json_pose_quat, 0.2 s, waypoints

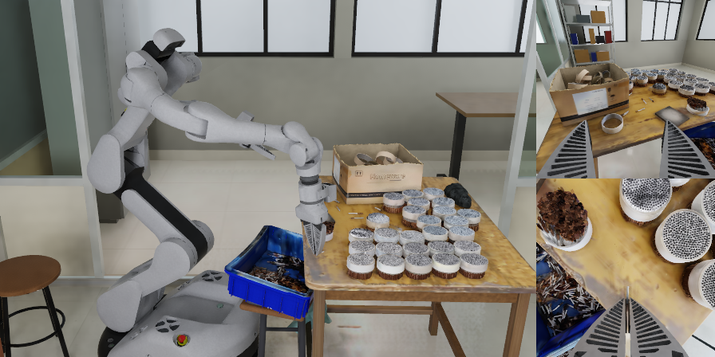R 636 -222 35, 10 7 -99, 88 -47 6, 3. L 336 269 183, 93 2 -38, 2 -100 -1, 119. Camera 1021 -1732 843, -32 88 -34, 94 34 0
{"right": {"position": [0.636, -0.222, 0.035], "rotation": [0.005, -0.854, -0.516, -0.063], "gripper": 0.003}, "left": {"position": [0.336, 0.269, 0.183], "rotation": [0.010, -0.830, -0.003, -0.557], "gripper": 0.119}}

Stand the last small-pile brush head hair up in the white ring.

{"right": {"position": [0.639, -0.220, 0.051], "rotation": [-0.036, -0.812, -0.579, -0.060], "gripper": 0.000}}
